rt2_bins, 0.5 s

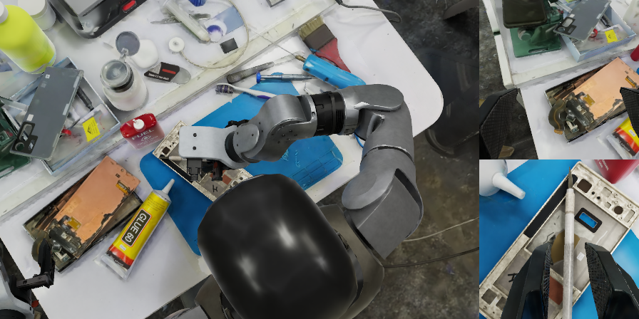R 225 -9 34, 32 48 -82, 83 -56 -1, 25. L 233 285 174, 76 -28 -59, -34 -94 2, 82. Camera 36 41 1007, 15 -10 -98, -55 -83 0

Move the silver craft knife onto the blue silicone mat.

0 128 128 122 129 128 128 255 128 128 128 128 128 128 0
